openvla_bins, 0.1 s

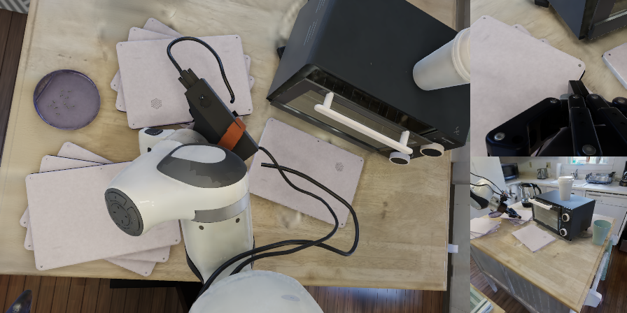R -8 -80 712, 38 -44 81, 64 76 11, 2. Camera 735, 26 -8 -96

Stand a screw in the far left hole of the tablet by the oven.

137 130 130 132 134 128 0
